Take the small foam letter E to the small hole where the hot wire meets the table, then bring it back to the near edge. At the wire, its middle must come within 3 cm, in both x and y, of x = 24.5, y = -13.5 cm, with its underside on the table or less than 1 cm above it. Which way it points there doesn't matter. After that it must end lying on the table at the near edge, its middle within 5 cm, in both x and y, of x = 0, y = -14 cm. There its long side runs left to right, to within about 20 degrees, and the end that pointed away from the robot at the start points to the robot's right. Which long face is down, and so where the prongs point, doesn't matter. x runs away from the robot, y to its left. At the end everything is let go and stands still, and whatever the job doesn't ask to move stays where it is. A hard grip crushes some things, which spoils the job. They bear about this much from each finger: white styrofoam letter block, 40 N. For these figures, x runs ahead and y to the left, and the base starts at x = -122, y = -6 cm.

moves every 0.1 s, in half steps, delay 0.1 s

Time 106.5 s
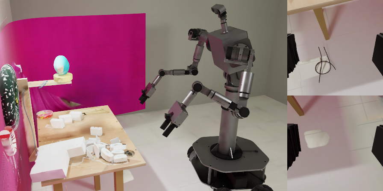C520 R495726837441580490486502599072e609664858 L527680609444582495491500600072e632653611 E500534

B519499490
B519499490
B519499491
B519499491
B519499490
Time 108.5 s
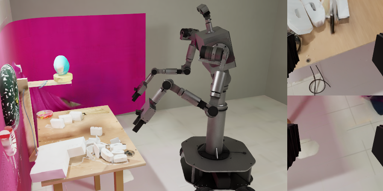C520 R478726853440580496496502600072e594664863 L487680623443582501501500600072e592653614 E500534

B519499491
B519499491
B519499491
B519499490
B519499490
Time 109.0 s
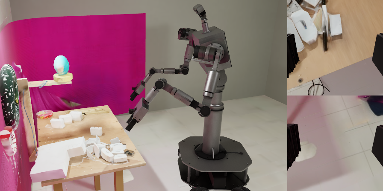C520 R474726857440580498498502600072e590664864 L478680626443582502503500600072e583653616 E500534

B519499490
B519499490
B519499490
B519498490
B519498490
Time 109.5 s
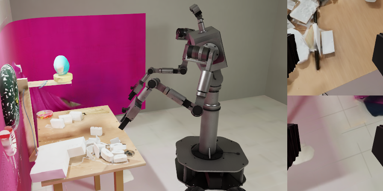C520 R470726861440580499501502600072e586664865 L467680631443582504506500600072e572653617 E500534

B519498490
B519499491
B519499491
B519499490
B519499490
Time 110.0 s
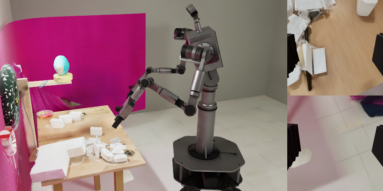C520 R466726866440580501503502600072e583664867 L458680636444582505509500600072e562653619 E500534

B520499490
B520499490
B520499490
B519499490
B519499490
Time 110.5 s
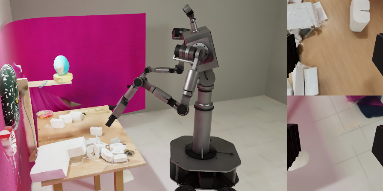C520 R463726870440580502506502600072e579664868 L449680640444582506511500599072e553653621 E500534

B519499490
B519499491
B519499491
B519499491
B519499490
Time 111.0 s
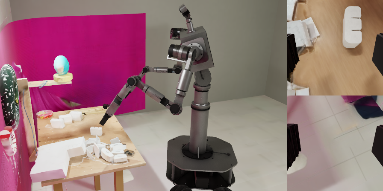C520 R459726874440580503508502600072e576664870 L440680645444582508513500599072e544653624 E500534

B514499493
B509499496
B505499498
hold
hold
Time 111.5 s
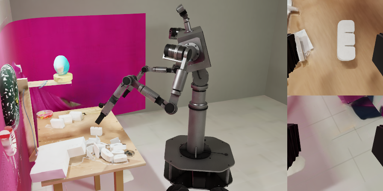C520 R457726877440580504510502600072e574664871 L435680648444582509515500599072e538653626 E500534

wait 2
L493512509
L488526518
L481552523
L473570525500502500500
L478570519500502498483
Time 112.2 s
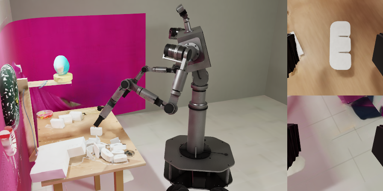C520 R457726877440580504510502600072e574664871 L431688652444582509515500599072e537655629 E500534

L481566510500500498483
L485546506500500500484
L492532503500500500487
L496518500500500500493
L498512500500500500495
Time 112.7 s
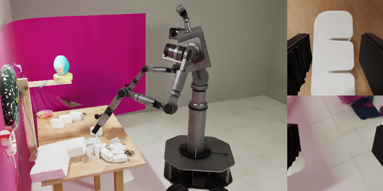C520 R457726877440580504510502600072e574664871 L427701654444582509516500599044e537657633 E500534

L498506502
hold
hold
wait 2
L500500500500500500495
L500498500500500500495
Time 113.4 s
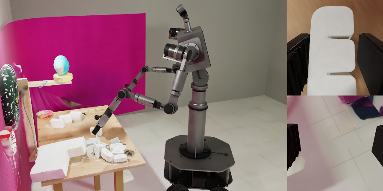C520 R457726877440580504510502600072e574664871 L427702654444582509516500599039e537657634 E500534

L500500500500500500495
L500500500500500500495
L500500500500500498495
L500500500500500500495
L500500500500500500495
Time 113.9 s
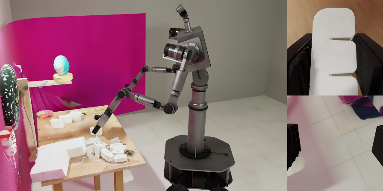C520 R457726877440580504510502600072e574664871 L426702655444582510516499599031e537657634 E500534

L502502500500500498495
L498500500500500500495
L500500500500500500495
L500500500500500500495
L500500500500500500508
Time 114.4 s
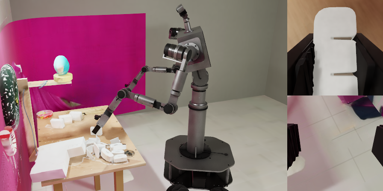C520 R457726877440580504510502600072e574664871 L426702655444582509516499599026e537657634 E500534

hold
hold
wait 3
L496480502
L493460505
L453452512500498500500
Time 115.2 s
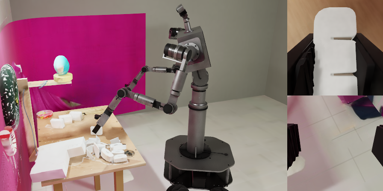C520 R457726877440580504510502600072e574664871 L426699655444582509516500599026e532656635 E500534

L415452516500496500500
L393466515500496502500
L383484514500496502500
L388502509500494502500
L398514502
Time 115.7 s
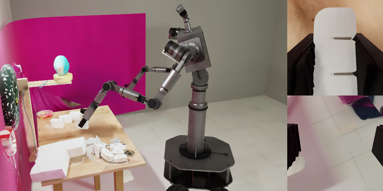C520 R457726877440580504509502600072e573664871 L399693658444582507511499599026e512650640 E500534

L432524500
L461534497500498500500
L485532496
L498522500
L500514500
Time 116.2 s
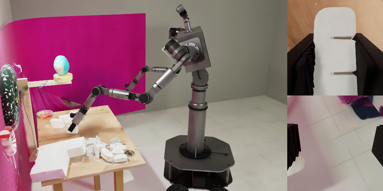C520 R457726877440580505510502600072e574664871 L389700657443582506510499599026e502646646 E500534

L500510498
L500506500
hold
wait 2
L504480501500504500500
L508462503500506500500
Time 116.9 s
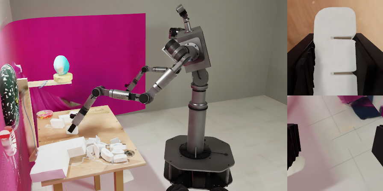C520 R457726877440580505510502600072e574664871 L389701658444582507511500599026e503646645 E500534

L536462514500526500500
L562464527500546500500
L582476528500552500500
L595486533500554500500
L603496536502552500500
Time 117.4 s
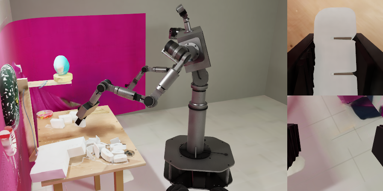C520 R457726877440580505510502599072e574664871 L406692666451582529551500586027e512647634 E500534

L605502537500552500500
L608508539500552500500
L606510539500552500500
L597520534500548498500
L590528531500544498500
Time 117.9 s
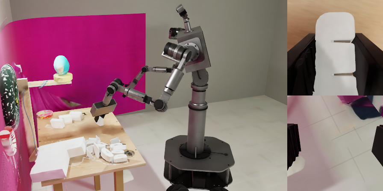C520 R457726877440580505510502600072e574664871 L432693676468582548584500555027e523648625 E500534

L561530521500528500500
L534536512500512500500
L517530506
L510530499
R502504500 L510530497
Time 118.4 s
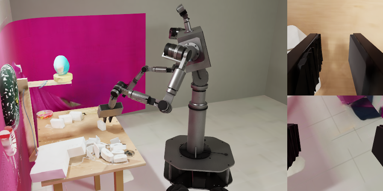C520 R457725877440580505510502600072e574664871 L443699680478582553592500538026e528648623 E500534

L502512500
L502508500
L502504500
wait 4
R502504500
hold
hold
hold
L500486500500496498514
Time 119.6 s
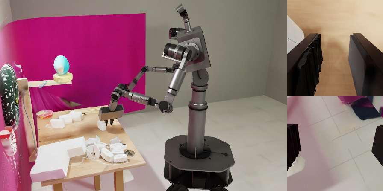C520 R457725877440580504510502600072e574664871 L444702680478582553592500538026e529649623 E500534

L500468500500490498500
L495442493500484500495
L492422487500478500495
L479442464500478500538
L469468445500482500538
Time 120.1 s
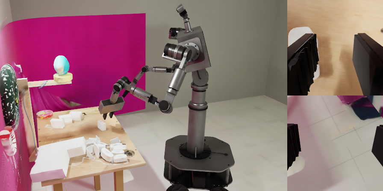C520 R457725877440580505510502600072e574664871 L442687677471582550585499552060e529647621 E500534

L474488453500486500511
L482498470500490500500
L492502485
L500504496
hold
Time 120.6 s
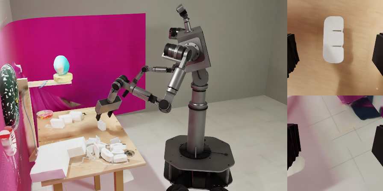C520 R457725877440580505510502600072e574664871 L438686669467582547581499559072e529646619 E500534

hold
L493516509
L484532518500502500500
L483556522500502500487
L483572522500500500487
L490560517500500498482
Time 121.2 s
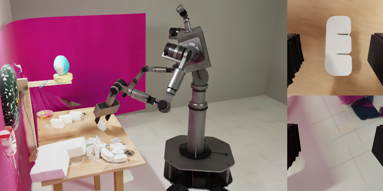C520 R457725877440580504510502600072e573664871 L434694672467582546581500559062e528648622 E500534

L495542511500500498484
L497524508500502500492
L500516504500500500494
L500508500
L502504500
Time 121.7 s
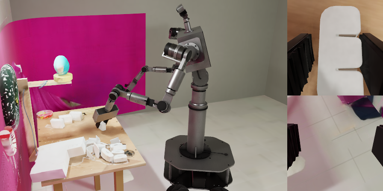C520 R457725877440580504510502600072e573664871 L433702675467582547581500558042e527650626 E500534

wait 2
L500502500500502500495
L500504500500500500495
L500502500500500498495
L502502500500502498495
L500502500500500500495
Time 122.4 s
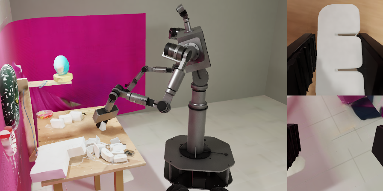C520 R457725877440580504510502600072e573664871 L432702675467582546581500558035e527650626 E500534

L500504500500500500495
L500502500500500500495
L502502500500500500495
L502502500500500500495
L500502500500500498495
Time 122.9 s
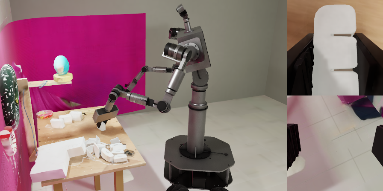C520 R457725877440580504510502600072e573664871 L432702675467582546581500558028e527650626 E500534

L500504500500500500495
L500502502500500500508
hold
hold
hold
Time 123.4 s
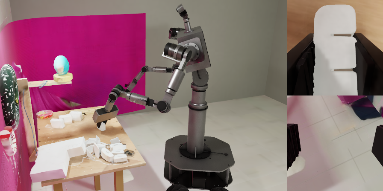C520 R457725877440580504510502600072e573664871 L432702675467582547581500558027e527650626 E500534

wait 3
L506486501500504500500
L513470505500508500500
L536478514500520500500
L559490523500534500500
L549508518500526500500
L529520511500514500500
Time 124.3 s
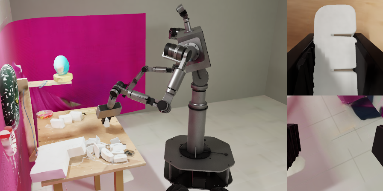C520 R457725877440580504510502600072e574664871 L442698679477582552591500541027e528649623 E500534

L517522506500508500500
L508520501
L504516500
L502512500
L502506500
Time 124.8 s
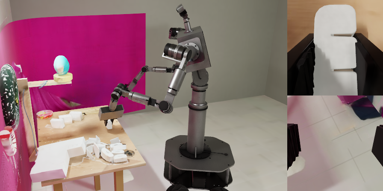C520 R457725877440580504510502600072e574664871 L444702679478582553593500538027e530649623 E500534

hold
hold
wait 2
L500502500500500498525
L500502500500500498525
L500502500500500500505
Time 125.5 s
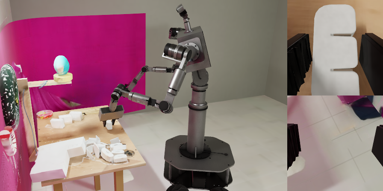C520 R457725877440580504510502600072e574664871 L444702679478582553593500538051e530649623 E500534

hold
hold
hold
L505488491500500500520
L508474481500500500520
L514452466
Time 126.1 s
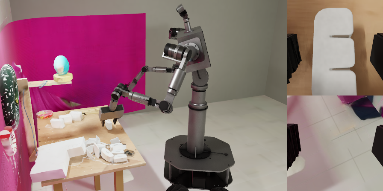C520 R457725877440580505510502600072e574664871 L445699678478582553593500537072e530648621 E500534

L518434453
L518430451
L518432451
L514452464
L507470477
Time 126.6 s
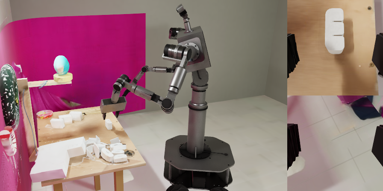C520 R457725877440580505510502600072e574664871 L449683667478582553593500537072e532642613 E500534

L505486489
hold
hold
hold
hold
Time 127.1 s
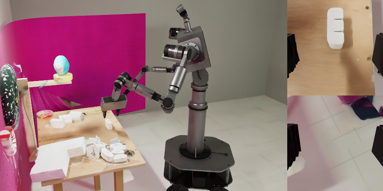C520 R457725877440580505510502600072e574664871 L450680665478582553593500537072e533640611 E500534

hold
hold
hold
hold
hold
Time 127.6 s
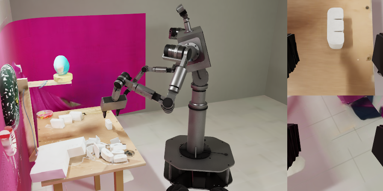C520 R457725877440580505510502600072e574664871 L450680665478582553593500537072e533640611 E500534

hold
hold
hold
hold
hold
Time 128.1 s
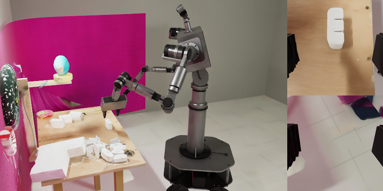C520 R457725877440580505510502600072e574664871 L450680665478582553593500537072e533640611 E500534

done
